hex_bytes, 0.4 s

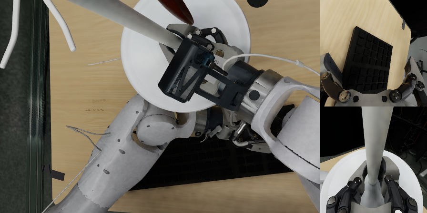R -168 534 93, -83 12 55, 54 -5 84, 18. L -45 824 -49, 82 56 -9, 33 -61 -72, 126. Camera 877, -32 95 -1, 95 32 0

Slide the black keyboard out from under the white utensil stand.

800800800800800800FFF71294E8797657638AD000
